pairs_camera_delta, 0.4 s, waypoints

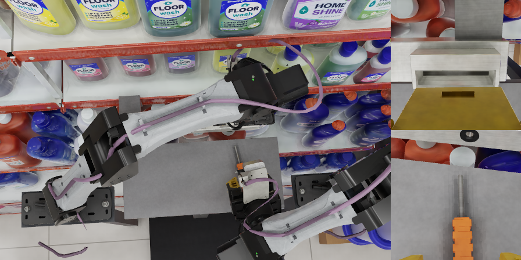R 112 110 1051, -16 -57 80, 97 -23 4, 40. L 95 -37 1004, 0 7 100, 100 -6 1, 68. Camera 1116, 0 -22 -98

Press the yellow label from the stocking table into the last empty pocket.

R: grip=+1 | L: position x=+0 y=+2 z=+13 rotation rx=-1.0 ry=-0.6 rz=+0.5 grip=-13
